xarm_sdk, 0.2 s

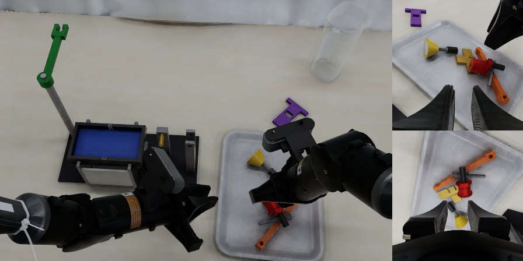R 254 -180 95, 19 9 -98, -36 93 2, 30. L 225 -41 112, 41 -77 -49, -81 -56 19, 16. Camera -15 -45 743, 50 4 -86, 8 -100 0
right.set_servo_cartesian([254.0, -180.0, 95.5, 179.0, 12.0, -159.3])
right.set_gripper_position(251)
left.set_servo_cartesian([225.0, -40.8, 111.6, 158.6, -58.4, -37.0])
left.set_gripper_position(137)

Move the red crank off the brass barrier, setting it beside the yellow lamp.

right.set_servo_cartesian([227.7, -180.7, 90.5, 178.3, 12.9, -151.2])
right.set_gripper_position(245)
left.set_servo_cartesian([225.0, -41.0, 111.5, 158.6, -58.5, -37.1])
left.set_gripper_position(125)
